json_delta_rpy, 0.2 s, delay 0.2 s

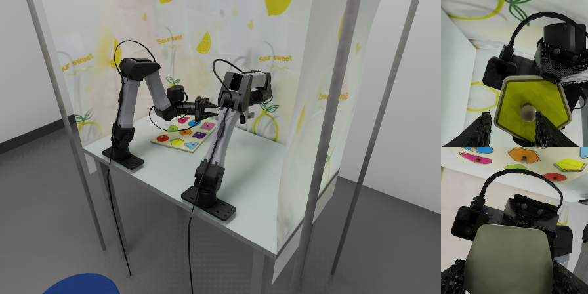R 386 -9 175, -23 87 -43, -93 -33 -17, 59. L 373 20 153, 48 -88 -1, 13 7 99, 34. Camera -633 -763 787, 67 51 -54, 60 -80 0

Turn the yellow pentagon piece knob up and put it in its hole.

{"right": {"position": {"x": 0.0, "y": 0.2, "z": 0.2}, "rotation": {"roll": 0.0, "pitch": -0.1, "yaw": -0.1}, "grip": 0.20}, "left": {"position": {"x": 0.6, "y": 0.0, "z": -0.1}}}
